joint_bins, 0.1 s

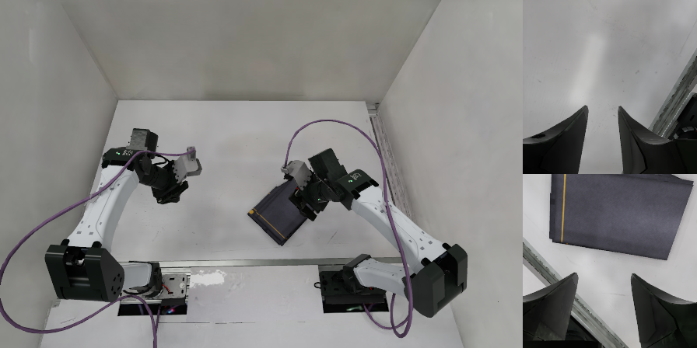R joints 30 68 56 -52 -12 -22, 210 -163 154, 27 39 -88, 81 -59 -1, 59. L joints -6 75 67 -68 27 60, 243 233 174, 17 -46 -87, -93 -37 1, 32. Camera -133 8 955, 49 -4 -87, -3 -100 3

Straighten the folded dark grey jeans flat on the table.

128 128 128 128 128 128 175 128 128 128 128 128 128 94
